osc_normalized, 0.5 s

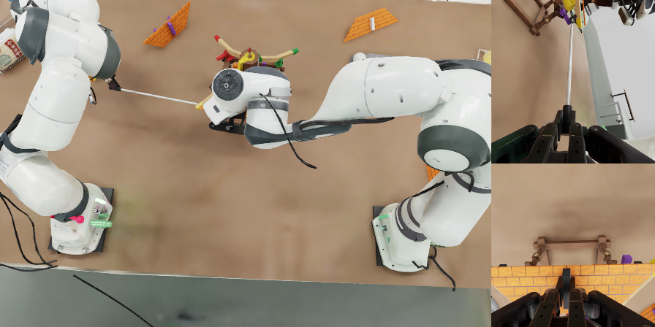R 302 20 203, 36 -7 -93, 14 99 -2, 11. L 383 451 159, -70 -63 -35, -50 6 87, 13. Camera -262 -6 1205, 35 0 -94, 5 -100 2

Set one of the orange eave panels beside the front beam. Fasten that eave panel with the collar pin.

[0.023, -0.006, -0.060, 0.000, 0.000, 0.000, 1.00, 0.000, 0.000, 0.000, 0.000, 0.000, 0.000, 0.99]
